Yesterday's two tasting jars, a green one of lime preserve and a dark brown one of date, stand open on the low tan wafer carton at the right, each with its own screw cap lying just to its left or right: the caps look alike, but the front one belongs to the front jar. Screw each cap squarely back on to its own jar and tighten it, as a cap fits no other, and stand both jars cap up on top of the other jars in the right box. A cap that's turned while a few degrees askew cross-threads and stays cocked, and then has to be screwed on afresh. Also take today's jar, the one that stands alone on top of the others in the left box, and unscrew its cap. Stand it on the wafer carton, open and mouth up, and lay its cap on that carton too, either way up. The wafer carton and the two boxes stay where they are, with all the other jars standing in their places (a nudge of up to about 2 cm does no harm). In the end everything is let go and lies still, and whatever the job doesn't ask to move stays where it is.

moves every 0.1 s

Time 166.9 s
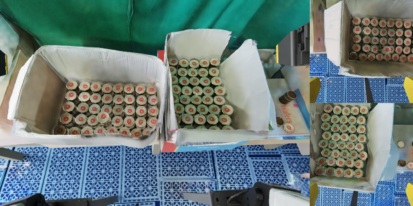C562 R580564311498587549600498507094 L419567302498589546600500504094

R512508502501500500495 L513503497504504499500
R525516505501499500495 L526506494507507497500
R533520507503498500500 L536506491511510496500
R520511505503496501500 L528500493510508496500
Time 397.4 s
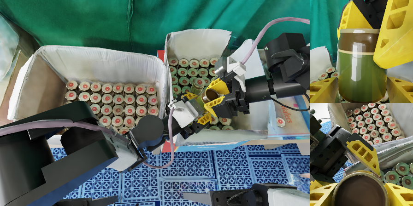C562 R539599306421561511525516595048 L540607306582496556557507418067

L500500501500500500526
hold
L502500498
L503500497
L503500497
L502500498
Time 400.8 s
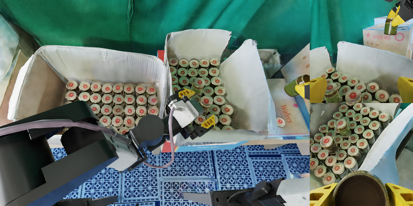C562 R614602320449569551578513561048 L540607306583496556556507417080

R553510511497514494500
R541509507496511495500
R540512508496512495500
R543515511497513495500
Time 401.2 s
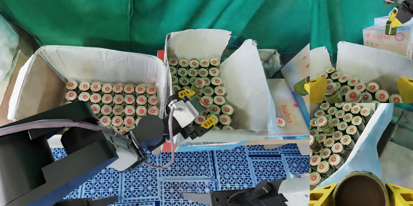C562 R625604323457571556585510552048 L540607306583496556556507417080

R550519513497515495500
R539516507496512497500
R535519508496513497500
R536523513497513495500
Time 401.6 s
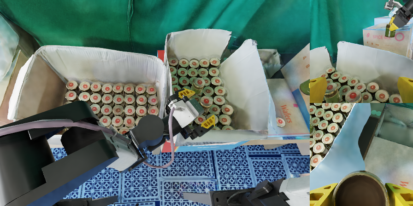C562 R635609327467572560591507542048 L540607306583496556556507417080

R539529515496515495500
R528528507494512499500
R523533506493512500500
R523537510495513498500
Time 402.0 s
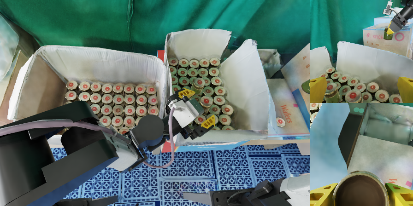C562 R643616332476573564595503532048 L540607306583496556556507417080

R524544513495514498500
R516540506493512501500
R512541507493511501500
R514541511494511499500
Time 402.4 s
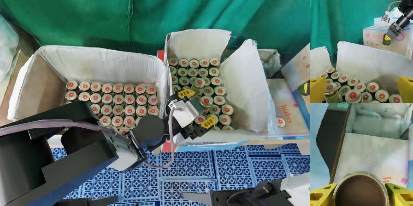C562 R648626335484574565598502521048 L540607306583496556556507417080

R516547514494511498500
R511540508494510500500
R509542507494509500500
R511542509495509499500
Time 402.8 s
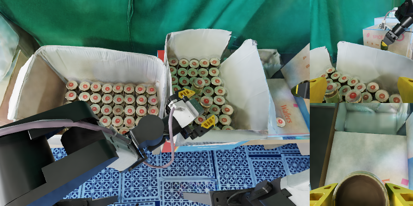C562 R651636340489575566599502514048 L540607306583496556556507417080

R512548513495509498500
R508542507494508500500
R506542506494506500500
R507542509496505498500
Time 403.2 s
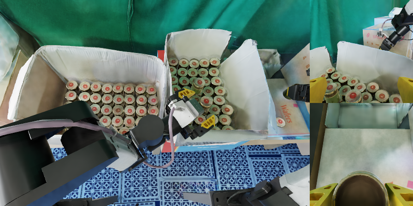C562 R652648343491576565600503509048 L540607306583496556556507417080

R507547512497505497500
R506538508496504498500
R505536507496503498500
R509532509498503496500
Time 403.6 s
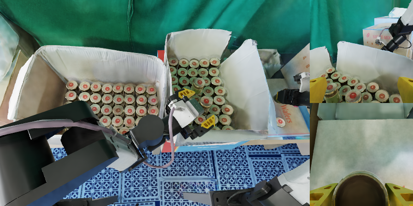C562 R650660345491577563600505508048 L540607306583496556556507417080

R512531511499503495500
R510527510499503496500
R511522508499503495500
R513517508499503495500
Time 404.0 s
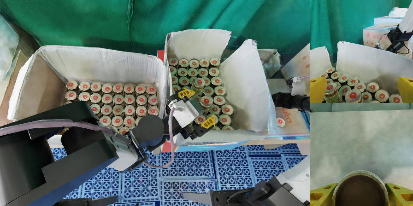C562 R649669346491577563600505508048 L540607306583496556556507417080

R513515507499502495500
R513514507499502495500
R512513506500502495500
R512510506500502495500
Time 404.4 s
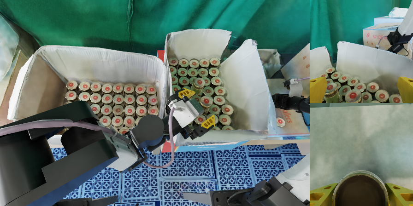C562 R650672346491577563600505508048 L540607306583496556556507417080

R512510505499502495500
R511510505499502495500
R512511506499502495500
R512509506499502495500
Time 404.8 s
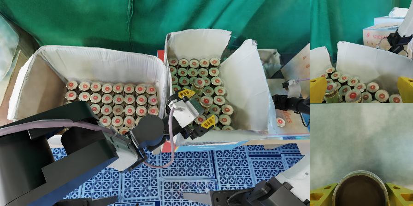C562 R650674346491577563600506508048 L540607306583496556556507417080

R512507506500502495500
R511506505500502495500
R511506505499502495500
R510507504499502496500
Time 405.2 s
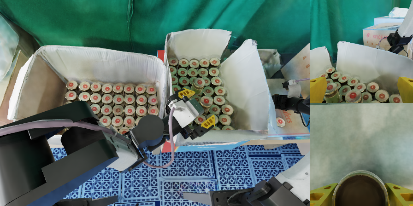C562 R650674347492577563600505507048 L540607306583496556556507417080

R510507504499502496500
R508507502498502496500
R507506501498501496500
R506506500498501496500
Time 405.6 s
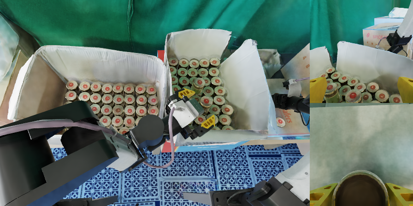C562 R651674348492577564600504507048 L540607306583496556556507417080

R505506499498501497500
R505506498498501497500
R504505498498501497500
R504505498498501497500
R504505497498501497500
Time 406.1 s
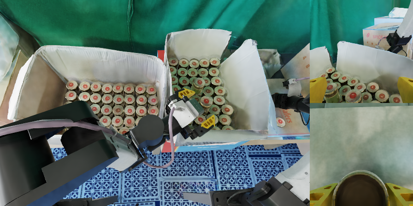C562 R652674349493577564600504507048 L540607306583496556556507417080

R504505497498501497500
R504506497498501498500
R503505496498501498500
R503505496498501498500
R503505496498501498500
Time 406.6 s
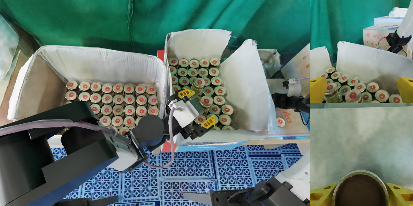C562 R652674349493576564600503507048 L540607306583496556556507417080

R503505496498501498519
R503505496498501498519
R501504495497501500512
R498500497
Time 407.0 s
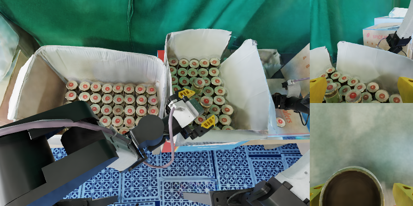C562 R654676348498578562600499505066 L540607306583496556556507417080

R497497499
R497497500
R497497500
R498496501
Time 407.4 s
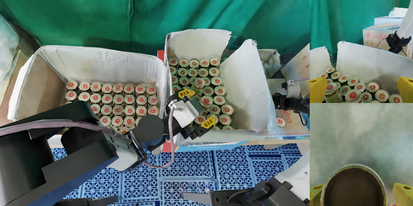C562 R653677347497579561600500505066 L540607306583496556556507417080

R499496501
R498496501
R499496502
R499496502
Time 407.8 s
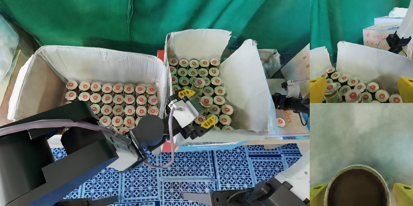C562 R652677348496579562600501506066 L540607306583496556556507417080

R500497501
R501497501
R501497500
R501497501
R501498501
R501498500
R501498501
R501498501
R501498501
R501498500
R504488504
R506478508
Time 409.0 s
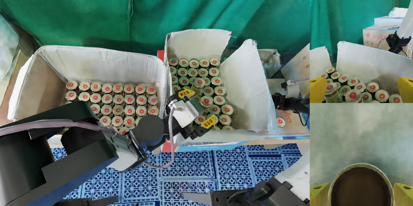C562 R651677347494579560600504506066 L540607306583496556556507417080

R508469509
R511463511504500496500
R508452504504500497500
R504446496502500498500
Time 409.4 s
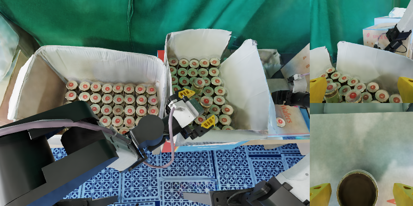C562 R653666348494579561600503506066 L540607306583496556556507417080

R500441484
R498441474
R499465476
R500488485
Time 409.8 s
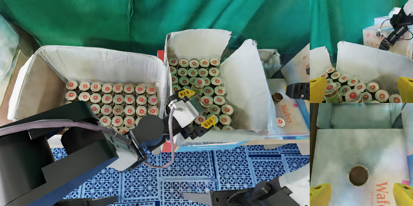C562 R654646344497577564600499506066 L540607306583496556556507417080

R496506492
R492512493498499502500
R494510494
R494510494
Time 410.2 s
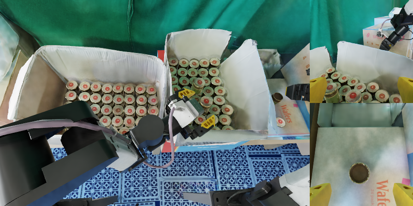C562 R653647343496578563600500506066 L540607306583496556556507417080

R497506497
R499504498
R500502499
R500502499
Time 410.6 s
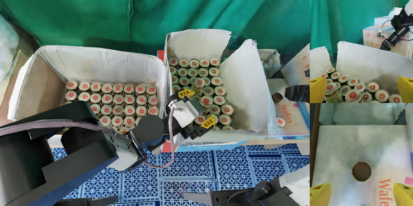C562 R652648342495578562600501507066 L540607306583496556556507417080

hold
hold
hold
hold
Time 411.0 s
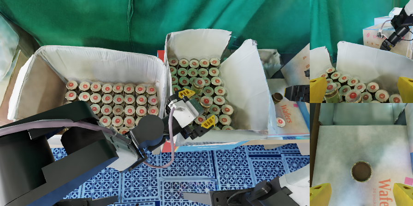C562 R653648342495578563600501507066 L540607306583496556556507417080

hold
hold
hold
hold
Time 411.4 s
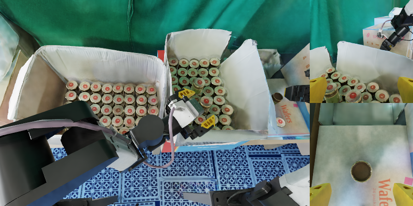C562 R653648342495578563600501507066 L540607306583496556556507417080

hold
hold
hold
hold
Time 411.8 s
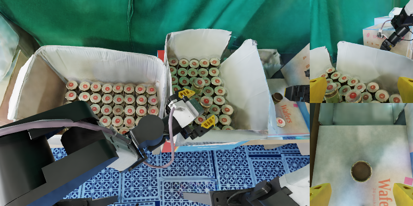C562 R653648342495578563600501507066 L540607306583496556556507417080

done
